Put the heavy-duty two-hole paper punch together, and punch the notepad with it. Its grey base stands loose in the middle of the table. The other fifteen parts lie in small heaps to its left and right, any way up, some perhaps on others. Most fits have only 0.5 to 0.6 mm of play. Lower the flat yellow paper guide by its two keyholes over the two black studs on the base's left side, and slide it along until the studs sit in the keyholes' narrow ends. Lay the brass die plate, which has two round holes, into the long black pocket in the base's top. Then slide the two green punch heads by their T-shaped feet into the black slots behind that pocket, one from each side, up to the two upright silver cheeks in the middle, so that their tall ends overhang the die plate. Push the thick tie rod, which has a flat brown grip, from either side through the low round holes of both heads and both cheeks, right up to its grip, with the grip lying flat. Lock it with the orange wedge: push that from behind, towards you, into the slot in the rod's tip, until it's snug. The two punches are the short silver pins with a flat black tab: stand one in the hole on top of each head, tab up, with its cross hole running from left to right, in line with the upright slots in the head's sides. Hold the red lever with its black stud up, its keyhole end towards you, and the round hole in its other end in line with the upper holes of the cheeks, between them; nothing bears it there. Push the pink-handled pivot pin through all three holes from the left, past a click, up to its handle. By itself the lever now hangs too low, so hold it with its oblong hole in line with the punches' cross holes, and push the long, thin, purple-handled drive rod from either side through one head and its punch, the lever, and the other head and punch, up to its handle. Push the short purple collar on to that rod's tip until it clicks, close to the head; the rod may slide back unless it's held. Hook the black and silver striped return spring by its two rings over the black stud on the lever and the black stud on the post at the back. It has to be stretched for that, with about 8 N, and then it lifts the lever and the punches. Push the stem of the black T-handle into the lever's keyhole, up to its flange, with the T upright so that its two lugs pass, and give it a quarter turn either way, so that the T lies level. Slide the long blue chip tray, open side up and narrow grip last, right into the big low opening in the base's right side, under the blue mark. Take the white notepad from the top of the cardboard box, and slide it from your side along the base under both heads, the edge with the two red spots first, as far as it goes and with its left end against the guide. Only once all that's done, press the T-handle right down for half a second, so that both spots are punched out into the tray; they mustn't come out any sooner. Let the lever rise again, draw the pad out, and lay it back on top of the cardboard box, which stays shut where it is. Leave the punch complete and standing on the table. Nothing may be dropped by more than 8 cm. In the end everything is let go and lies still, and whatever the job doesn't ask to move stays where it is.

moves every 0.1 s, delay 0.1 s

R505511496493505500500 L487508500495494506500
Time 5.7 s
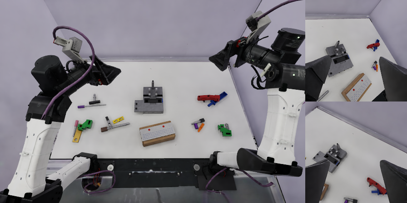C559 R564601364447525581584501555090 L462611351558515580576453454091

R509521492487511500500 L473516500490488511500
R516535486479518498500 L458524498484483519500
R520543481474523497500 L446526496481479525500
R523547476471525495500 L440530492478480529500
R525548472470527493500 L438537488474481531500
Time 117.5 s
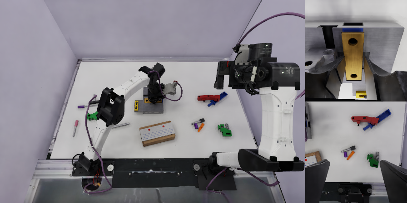C559 R579631348501578563600499500090 L505705374533595498500498400036

L488460500502500499500
L490464501503500498500
L491467501503499498500
L492472504504499498500
L494473506505499497500
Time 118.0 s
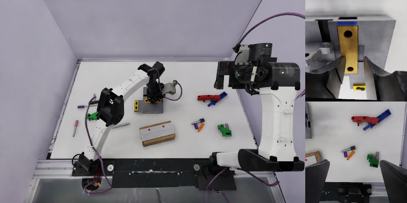C559 R579631348501578563600499500090 L504702372531595495500495400036

L495472508505499497500
L496472509506499496500
L496473509506499496500
L497479506505500497500
L498487504503500498500
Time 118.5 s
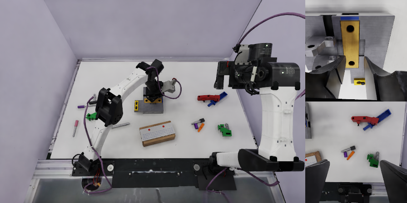C559 R579631348501578563600499500090 L502697373532595498500498400036

hold
L501507499
L501508499
L501508499
L501508499
L501508499
L501508499
L501508499
L501507499
L501507499
L501506499
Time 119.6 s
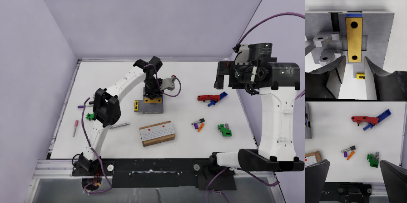C559 R579631348501578563600499500090 L502693374534594501500500400036

L500504499
hold
hold
hold
L480486496498491506540
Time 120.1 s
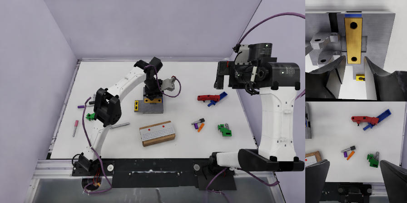C559 R579631348501578563600499500090 L502695374533594500500499400036

L460473492496483513540
L435472487493474518537
L416470488492468522510
L404476487492465523506
L400478484492465523500
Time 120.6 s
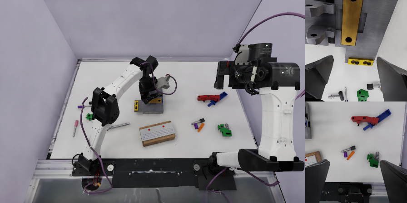C559 R579631348501578563600499500090 L489692371521598497520492402083

L402483480493466523500
L406487478493467523500
L408492477493468523500
L409495477493469523500
L409498475492470523500
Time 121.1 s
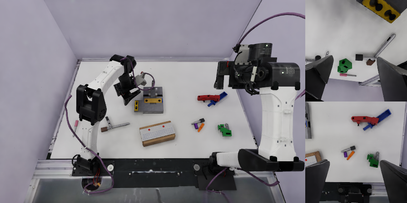C559 R579631348501578563600499500090 L456692367500599488558490419083

L410498474492471523500
L416503474490474522500
L422508473488477521500
L441512480491482515500
L456517485494486510500
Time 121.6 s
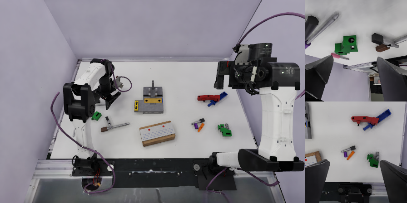C559 R579631348501578563600499500090 L426697360487596474584497445083

L472514486497493506500
L481508487500498504500
L487501490500500504500
L490494495502501504500
L491488499503501504500
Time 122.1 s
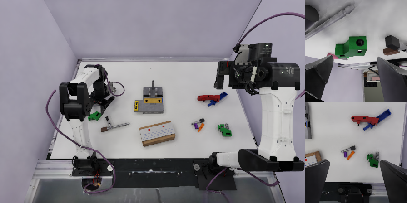C559 R579631348501578563600499500090 L419704355486594468588496453083

L491487498503501504500
L491486496502501504500
L491486496501501504500
L491487496501501504500
L493490496
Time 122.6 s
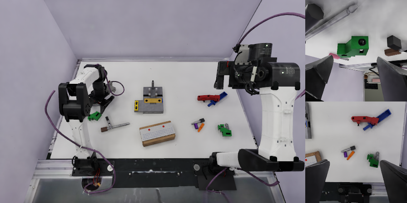C559 R579631348501578563600499500090 L418703356485594471588499452083

L495495495
L498499495
L500501496
L500501497
L501502499
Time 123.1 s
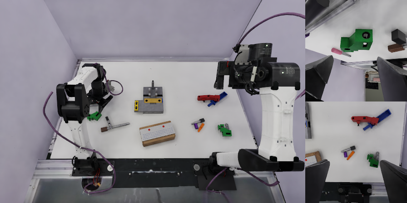C559 R579631348501578563600499500090 L416700355482594471588502452083

L501502500
L501502500
L501502500
L501502500
L501502500
L501502500
L501502500
L501502500
L501502500
L500502500
L500502500
L500502501
L498511497
L497518494499500500500
L496520494
L495518498
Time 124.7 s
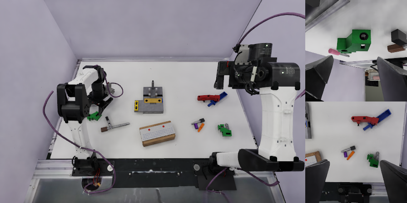C559 R579631348501578563600499500090 L416703352482593467588500452083

L495516503503500500500
L496515503503500500500
L497511504503500500500
L497510504503500499500
L497510503503500500500
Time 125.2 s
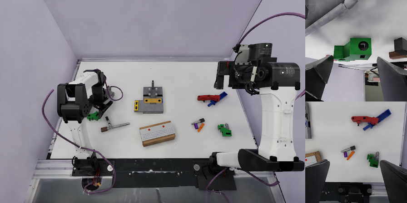C559 R579631348501578563600499500090 L415708350483593467588499452083

L496511502
L497511502
L497509503
L497506504
L497504505
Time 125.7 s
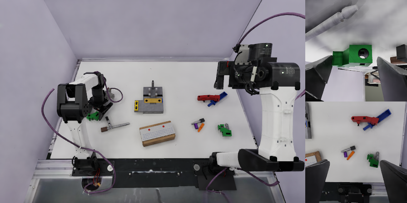C559 R579631348501578563600499500090 L415711349483593467588499452083

L498502505
L498502504
L498501504
L498501504
L498501504
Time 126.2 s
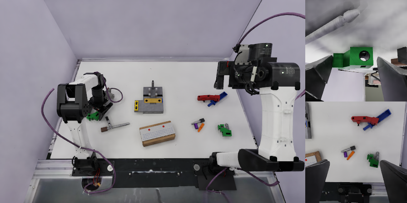C559 R579631348501578563600499500090 L415712350483593468588500452083

L499500503
L499500502
hold
hold
hold
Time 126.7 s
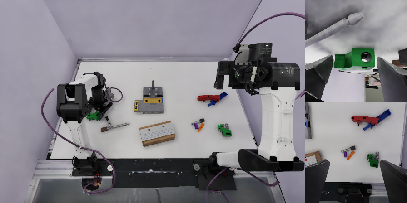C559 R579631348501578563600499500090 L414712350483594469588500452083

L500499500500500500460
L500499500500500500460
L500499500500500500460
L501499500500500499460
L501499500500500499460
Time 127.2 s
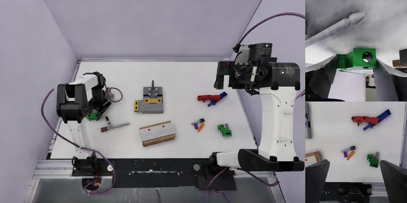C559 R579631348501578563600499500090 L414712350482594469588501452065

L501499500500500499460
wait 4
L501480499
L502460499500499499490
L520453505503503491490
L537449510507506482490
L555456519514511471490
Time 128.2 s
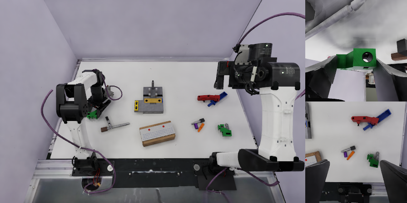C559 R579631348501578563600499500090 L415707352485594470588498452065

L566463526519515463490
L572468530522518460490
L573469532524519458490
L571473530524520459490
L571475527525521458490
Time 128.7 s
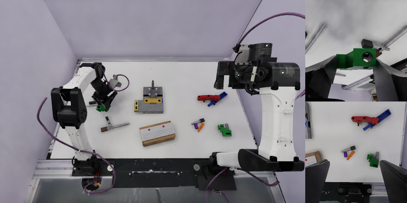C559 R579631348501578563600499500090 L433697359519597487575477437065

L571474527527522459490
L572474526528523459490
L572473527530524459490
L572471529531524459490
L570478527530524459490
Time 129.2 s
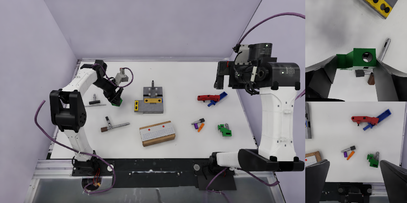C559 R579631348501578563600499500090 L453694367556583501547470417065

L569484526529524459490
L567485523529525459490
L565485521529525460490
L556491518525522465490
L548495515522518470490
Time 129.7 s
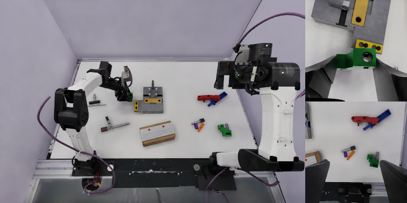C559 R579631348501578563600499500090 L471692375583555505516484403065

L536502511517514476490
L527508507513510481490
L519510505509506487490
L514511504506503492490
L512503503505503493490
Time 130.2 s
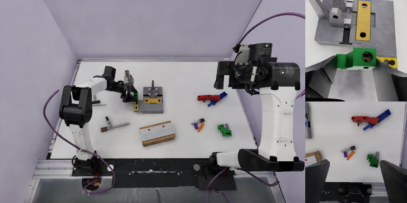C559 R579631348501578563600499500090 L478698378591541504506496400065

L512497502504503494490
L512497500502503494490
L512497498501503494490
L512497497500503494490
L511497497500503495490
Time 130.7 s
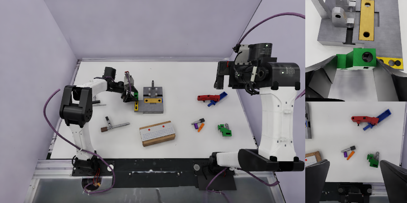C559 R579631348501578563600499500090 L478699380591540505506500400065

L511497497500504495490
L509497497500503495490
L505497497499502496490
L502497499
L500497500
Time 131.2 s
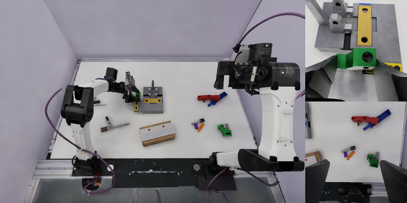C559 R579631348501578563600499500090 L481699379593536503503500400065

hold
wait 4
L502500501
L505499501500501500490
L508499501
L507499502
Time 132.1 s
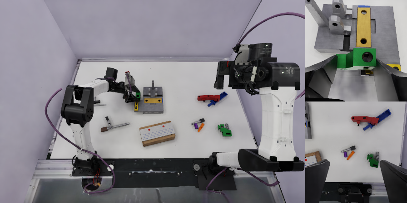C559 R579631348501578563600499500090 L481698379594535502503499400065

L507498502
L505498504
L503497505
L503497505
L503497505503501500490
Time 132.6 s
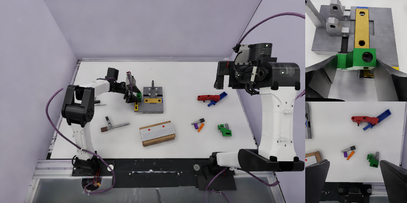C559 R579631348501578563600499500090 L483699378594535501502497400065

L503497505503501500490
L503498504
L502498503
L501499502
hold
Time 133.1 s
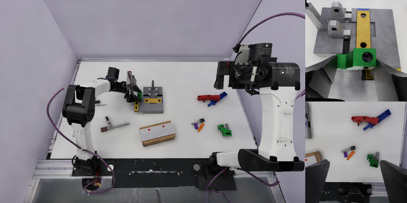C559 R579631348501578563600499500090 L484698379594535501502499400065

L501499501
hold
hold
hold
hold
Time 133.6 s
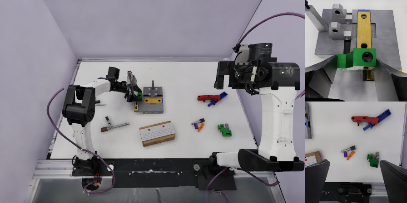C559 R579631348501578563600499500090 L484698379594535501501500400065

hold
hold
hold
L500501500
L501501499
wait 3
L500502499
hold
hold
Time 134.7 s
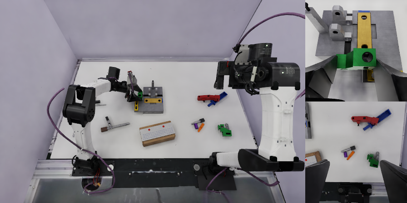C559 R579631348501578563600499500090 L485698379594535501501501400065

L500502499
L500502499
L501502499
L501502499
L501501499
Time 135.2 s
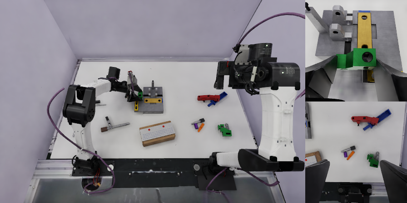C559 R579631348501578563600499500090 L485698379594535501501500400065

hold
L501500500
hold
hold
hold
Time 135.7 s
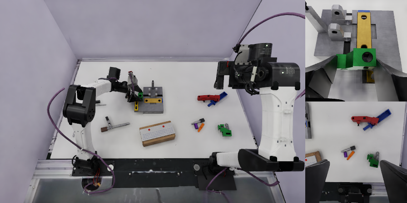C559 R579631348501578563600499500090 L485698379594535501501500400065

L501499500
hold
L503500500
L505500500
L506501500
L508501500
L506500501
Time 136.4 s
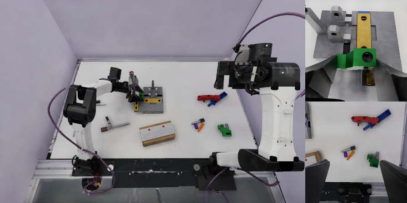C559 R579631348501578563600499500090 L486698379594535501501500400065

L503500501
hold
hold
hold
L503501500
L506500500
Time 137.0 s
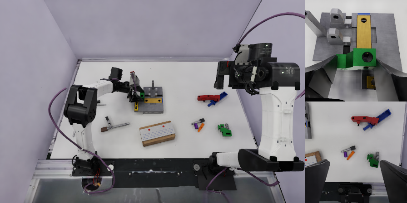C559 R579631348501578563600499500090 L488698379594535501501500400065

L506500500
L508500500
L509500500
L508500500
L509500500
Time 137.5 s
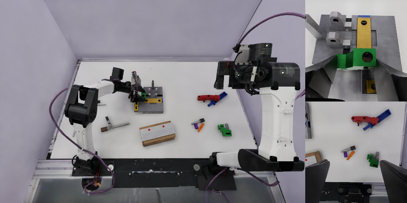C559 R579631348501578563600499500090 L490698379593536502502500400065

L509500500
L508500500
L509500500
L510500500
L511500500
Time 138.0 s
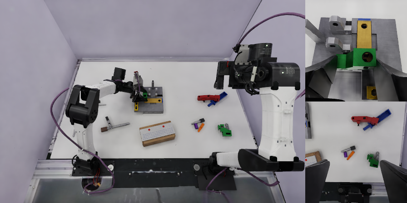C559 R579631348501578563600499500090 L492698379593536502502500400065

L512500500
L510500500
L507500500
L505500500
L505500500
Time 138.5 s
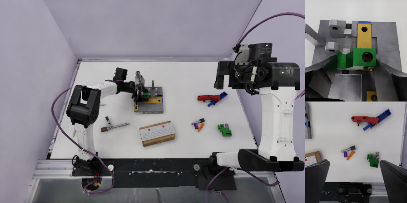C559 R579631348501578563600499500090 L494698379593536502503499400065

L505500500
L505500500
L505500500
L505500500
L498498501501499500516
L492495503501498502516
L492496503501498502515
L492496502
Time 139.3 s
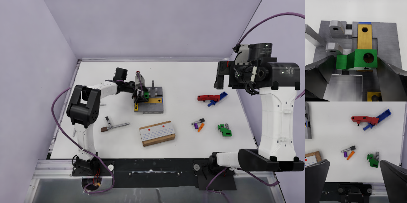C559 R579631348501578563600499500090 L494698379593536502503500400079

L487489500501500500500
L482481499501502499500
L479482499
L478482500
L479484502502500499500
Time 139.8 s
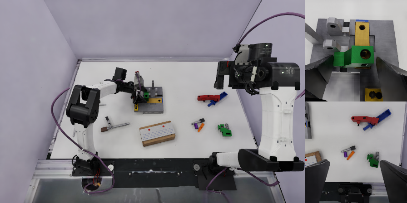C559 R579631348501578563600499500090 L492698378593536500501498400080

L482486500
L483486500502500500500
L483486500502499500500
L483486501
L486484502
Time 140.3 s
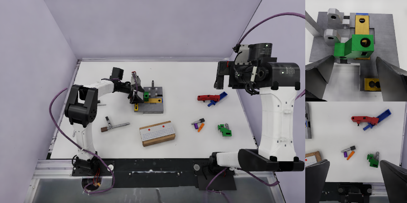C559 R579631348501578563600499500090 L488699378593537500502497400080

L489484501
L491483500
L491483500
L491483500
L492484501
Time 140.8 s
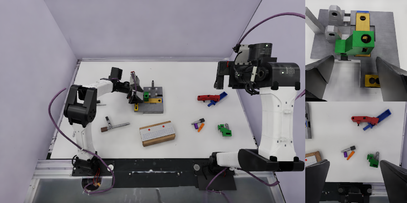C559 R579631348501578563600499500090 L487698378593537501502498400080

L495489501
L499496501
hold
L501502500
L501502501
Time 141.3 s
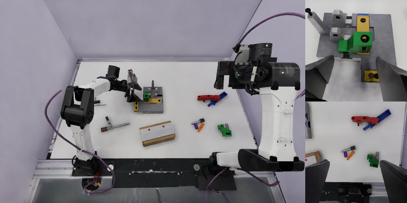C559 R579631348501578563600499500090 L485694378593536502502500400080

L501502501
L501503501
L501503500
L501504500
L501504500
L501503500
L501503500
L501503500
L500503500
L500503500
L500503500
L500503500
L500503500
L500503500
L500502500
hold
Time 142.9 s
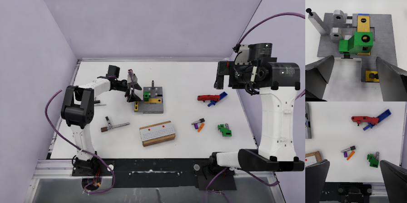C559 R579631348501578563600499500090 L485695379593536502502500400080

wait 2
R507507495500490490493 L483490499499489500500
R514515491500481479493 L466478498499479499500
R518532486496472472494 L445463490500469497500
R520541485493468469500 L430441492505462495500
R521546487491465469500 L427428492510461493500
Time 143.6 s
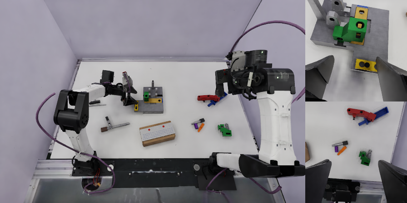C559 R582638344502581559597485517084 L476694374592535515518493402080

R521550489489464469500 L429430489510462491500
R525552489488464471500 L433441484508465490500
R529551487487465472500 L435451481506466489500
R527550487487464475500 L441460485506471492500
R524550487487462476500 L448465490508475495500
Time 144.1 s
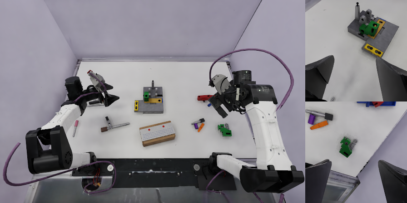C559 R589660337506590544574466558083 L449670366580521556557499418080

R519552486486460479500 L466478497506483498500
R517553485485458481500 L482492499502489499500
R516551485485460483500 L493501500500494499500
R514550485485461485500 L495503501499495499500
R512544489488469489500 L494503501500495500500
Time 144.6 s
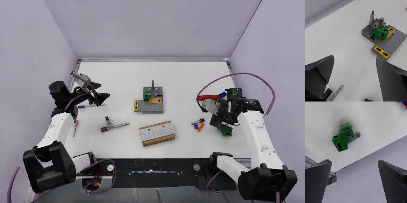C559 R595682329509596528533471590083 L440662364572515568568502427080

R511538492491476492500 L494503501500495500500
R508534494492485496500 L494503501500495501500
R504535493490490498500 L495500501501496501500
R502526494491494499500 L496497501501497501500
R501517494493497499500 L498497501
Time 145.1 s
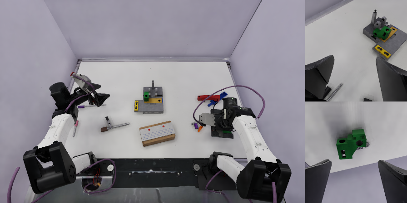C559 R598696326510598518510481598083 L439663365570515570571501429080

R501507496496498499500
R501504495497499499500
R501505493496499500500
R501505492496499500500
R501505493496499500500
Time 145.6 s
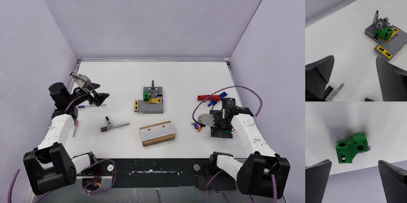C559 R598698327510598517508482598083 L438662365569515571572502430080

R500504493496499500500
R501503494
R501502495
R500501496
R500500497
